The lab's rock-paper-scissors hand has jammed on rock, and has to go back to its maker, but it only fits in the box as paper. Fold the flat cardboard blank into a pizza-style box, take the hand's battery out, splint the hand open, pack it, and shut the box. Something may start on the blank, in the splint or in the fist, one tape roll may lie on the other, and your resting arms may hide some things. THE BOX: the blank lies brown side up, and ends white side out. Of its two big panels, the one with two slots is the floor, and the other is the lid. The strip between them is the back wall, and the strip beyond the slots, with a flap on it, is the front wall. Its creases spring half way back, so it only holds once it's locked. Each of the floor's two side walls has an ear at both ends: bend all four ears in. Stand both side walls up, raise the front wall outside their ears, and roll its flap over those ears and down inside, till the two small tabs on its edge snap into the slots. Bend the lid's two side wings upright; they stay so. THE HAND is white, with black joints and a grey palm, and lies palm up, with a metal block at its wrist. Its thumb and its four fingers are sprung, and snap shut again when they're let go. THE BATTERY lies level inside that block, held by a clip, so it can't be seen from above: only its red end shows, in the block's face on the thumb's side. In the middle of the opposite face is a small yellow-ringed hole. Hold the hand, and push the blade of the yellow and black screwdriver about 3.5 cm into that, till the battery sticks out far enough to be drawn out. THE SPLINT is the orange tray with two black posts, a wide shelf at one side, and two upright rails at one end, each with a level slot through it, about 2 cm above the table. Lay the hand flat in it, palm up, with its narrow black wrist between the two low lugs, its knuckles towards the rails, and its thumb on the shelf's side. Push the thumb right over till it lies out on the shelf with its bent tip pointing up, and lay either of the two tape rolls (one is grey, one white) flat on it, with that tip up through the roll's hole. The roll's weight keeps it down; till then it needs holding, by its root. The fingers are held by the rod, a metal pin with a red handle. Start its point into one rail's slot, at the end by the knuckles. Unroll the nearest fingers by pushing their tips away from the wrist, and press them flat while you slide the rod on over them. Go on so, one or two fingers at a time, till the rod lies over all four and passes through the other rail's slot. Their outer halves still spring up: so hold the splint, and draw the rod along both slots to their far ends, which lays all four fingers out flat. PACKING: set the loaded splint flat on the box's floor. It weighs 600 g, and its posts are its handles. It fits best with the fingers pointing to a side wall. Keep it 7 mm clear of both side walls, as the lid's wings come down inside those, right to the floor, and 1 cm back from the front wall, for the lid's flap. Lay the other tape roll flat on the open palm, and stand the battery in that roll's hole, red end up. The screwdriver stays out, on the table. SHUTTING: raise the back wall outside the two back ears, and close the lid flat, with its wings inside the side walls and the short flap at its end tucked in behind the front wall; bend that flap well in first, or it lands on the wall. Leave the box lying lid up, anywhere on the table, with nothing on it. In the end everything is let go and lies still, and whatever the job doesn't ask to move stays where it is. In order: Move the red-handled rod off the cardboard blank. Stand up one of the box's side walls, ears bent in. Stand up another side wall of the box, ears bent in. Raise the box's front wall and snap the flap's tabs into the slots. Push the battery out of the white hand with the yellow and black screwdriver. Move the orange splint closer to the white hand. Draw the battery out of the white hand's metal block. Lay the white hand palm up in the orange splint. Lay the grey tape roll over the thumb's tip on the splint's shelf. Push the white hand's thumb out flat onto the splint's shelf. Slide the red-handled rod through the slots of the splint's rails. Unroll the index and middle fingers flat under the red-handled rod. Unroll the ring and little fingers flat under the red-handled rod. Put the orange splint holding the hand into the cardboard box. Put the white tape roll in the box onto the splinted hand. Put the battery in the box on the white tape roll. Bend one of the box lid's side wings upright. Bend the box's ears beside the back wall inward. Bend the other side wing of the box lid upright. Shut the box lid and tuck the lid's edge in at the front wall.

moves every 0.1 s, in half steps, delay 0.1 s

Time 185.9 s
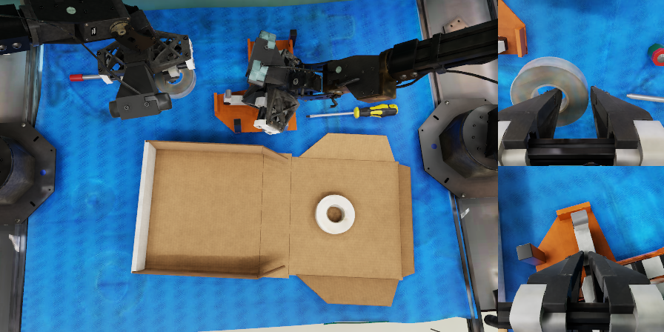C578 R495683327433572517523499597003 L460667327504600498401504487024

R510504509 L564512490500516500490
R510504509 L559514494500508500490
R510504509 L552512498
R512506509 L542510500
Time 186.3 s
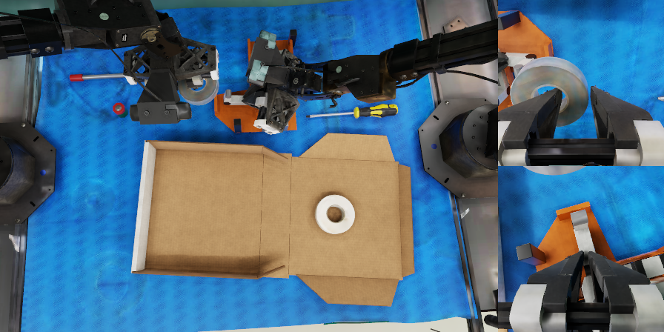C578 R495683327433572517523499597003 L471668325504600498400504497024

R512506509 L530510500
R509504507 L523512500
R510504509 L519512500
R510504509 L517512500
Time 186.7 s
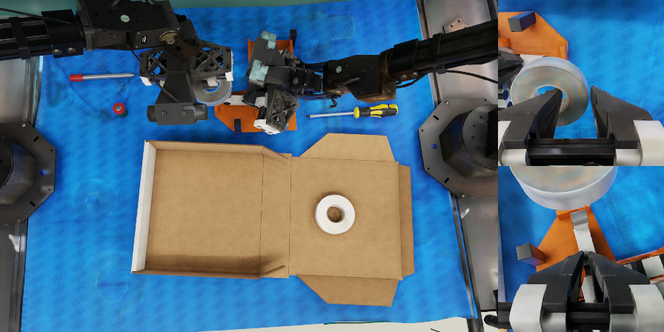C578 R495683327433572517523499597003 L476669325504600498400504497024

R512506509 L517512500
R512506509 L515512501
R508504506 L516512498
R508502506 L512510498
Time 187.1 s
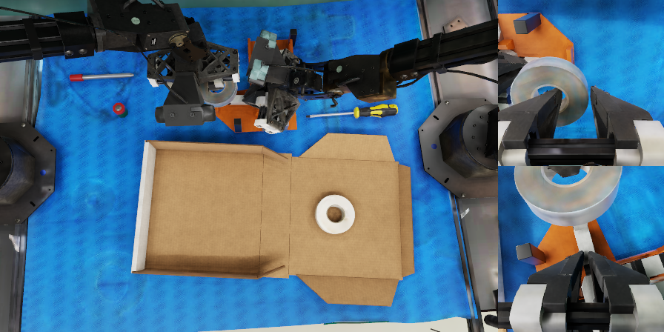C578 R495683327433572517524499597003 L478671325504600498400504497024

R508504506 L506508500
R508504506 L504502501
R506502506
R506502504
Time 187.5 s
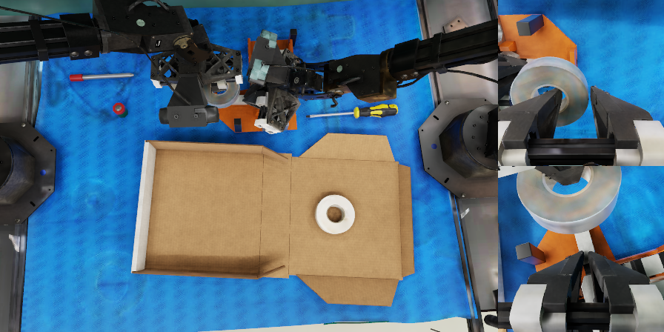C578 R495683327433572517524499597003 L479672325504600498400504497024

R506502506
R508504506
R508504504
R506502504
R506502504 L503504501
R508504504 L503508501499500503490
R508504504 L503510501
R506502506 L503510501
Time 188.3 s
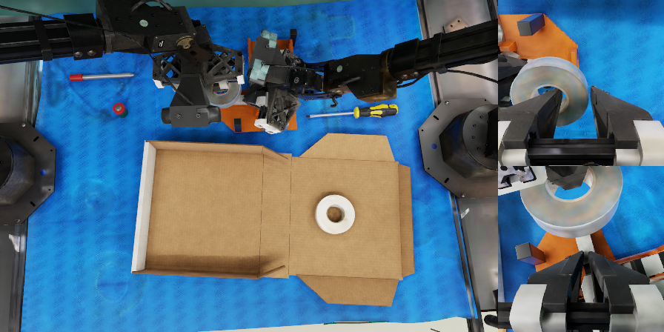C578 R495683327433572517524499597003 L480673325504600498400504497024

R506502506 L503516501
R506502504 L503522501
R508504504 L500526500
R508504504 L497528499
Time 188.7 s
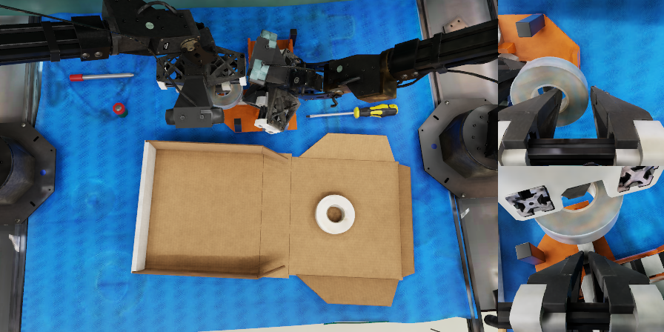C578 R495683327433572517524499597003 L481676326504600498400504497024

R506502506 L492522496
R506502504 L490522497
R506502504 L492524496
R506502504 L492524496
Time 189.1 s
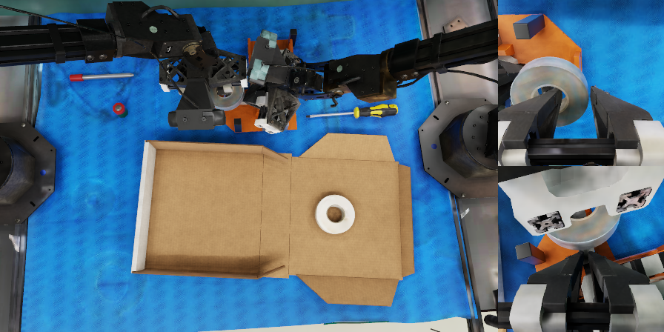C578 R495683327433572517524499597003 L481679326504600498400504497024

R506502504 L492524496
R506504504 L490524495
R505502502 L490518495
R503504503 L492516494
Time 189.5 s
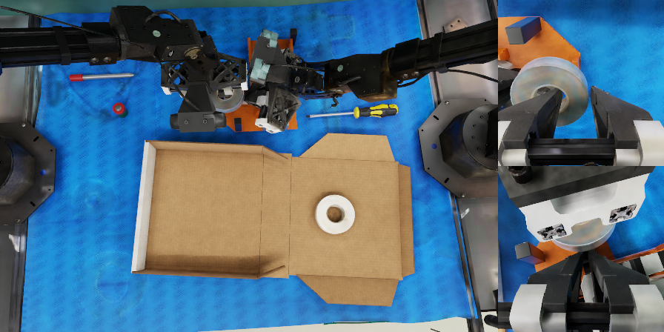C578 R496683328433573517524499597003 L481681326504600499400504497024

R503502503 L492516496
R503502501 L492514494
L492510494
L492510494
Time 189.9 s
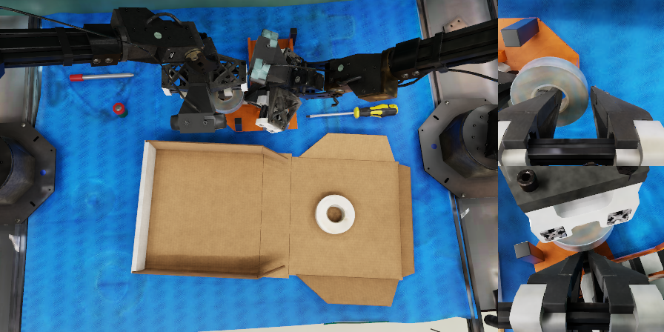C578 R496683328434573518524498597003 L481683326504600498400504497024

L492508494
L492508494
L492508496
L492508494
L492508494
L492508496
L492508494
L492508496
L492508496
L492508496
L492506496
L492508496
L494504496
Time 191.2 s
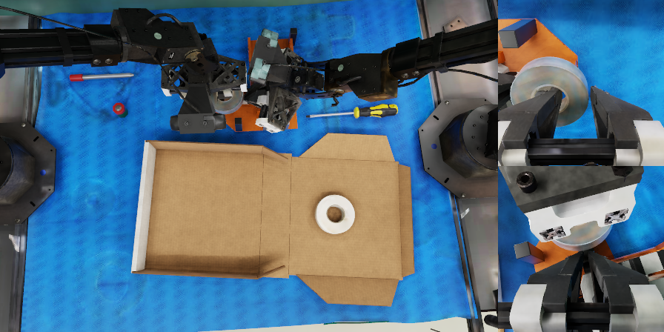C578 R496684328434573518524499597003 L481683326504600498400504497024

L495502498
hold
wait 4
L500500500500502500514
L500498500500502500505
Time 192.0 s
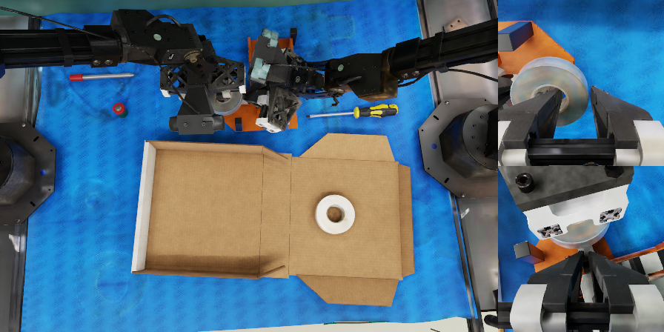C578 R496684328434573518524499597003 L480684326503600498400503497024

hold
hold
hold
hold
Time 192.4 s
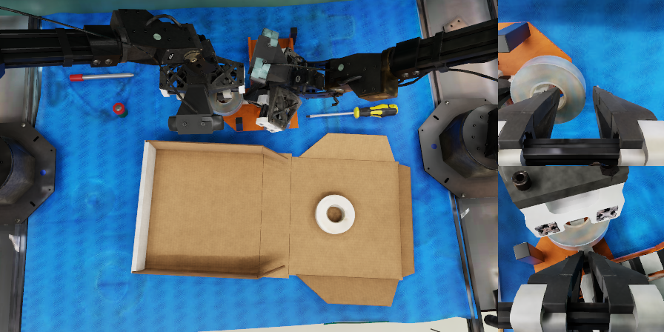C578 R496684328434573518524499597003 L480684326503600498400503498029

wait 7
R515486499
R527474499
R536462500
R531450497
R522452490499504504507 L497482499
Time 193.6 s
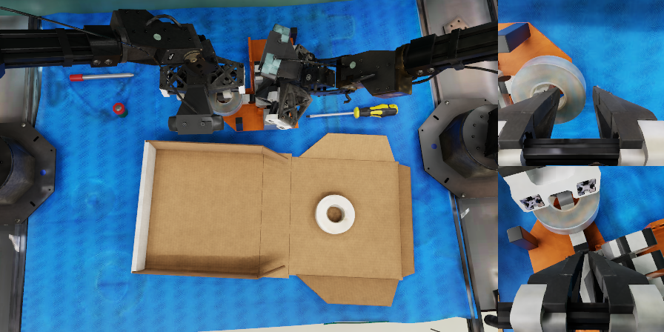C578 R502682329436574519527498596003 L480684326503600498400503498029

R509466488499502503507 L498480501
R498478488 L498484501
R493486487 L501488502
R492484488499496504500 L501488504
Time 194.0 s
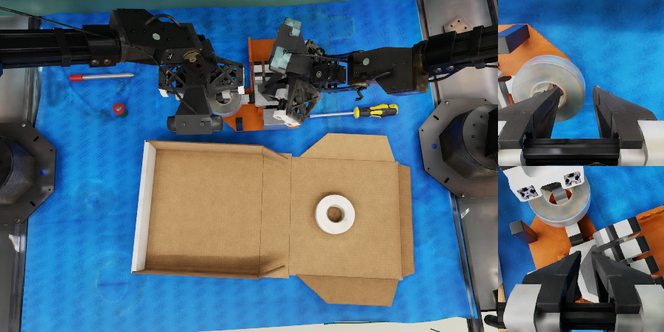C578 R505678330437575521529499596009 L480683325502600497400502498029

R491484486500496506500 L501490504
R489484487502496506500 L501490504
R490484489502496506500 L501490504
R490484489502496506500 L501490504
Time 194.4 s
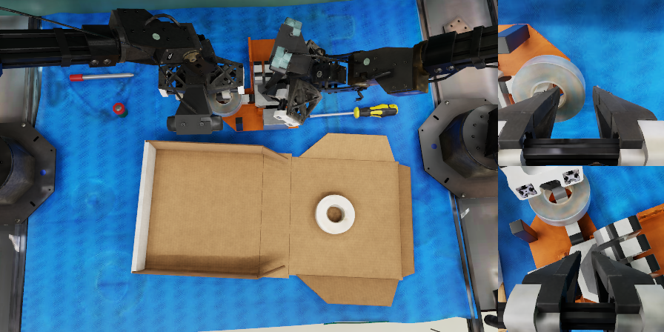C578 R506679330437575520530499595009 L480683325502600497400502498029

R490484489502496506500 L501490504
R490484489 L501490504
R490484489 L501490504
R490484489 L501490504
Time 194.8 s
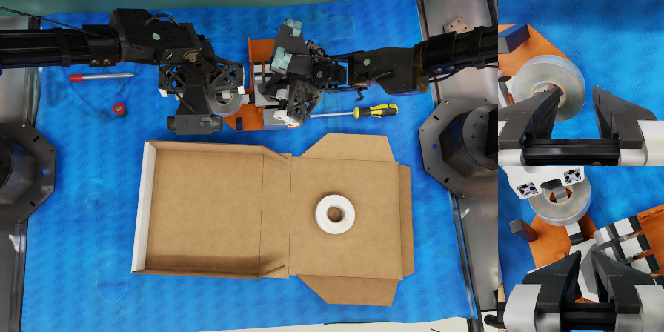C578 R506679330437575520529499596009 L480683325502600497400502498029

R490484489 L501492504
R490484489 L501496504
R490484489 L503496503
R490486491 L501498504
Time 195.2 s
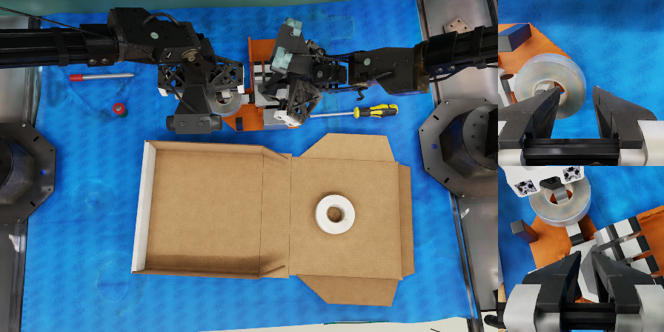C578 R505678330436574521529499596009 L480682325503600498400503498029

R493490492
R493494492
R493496492
R493496492
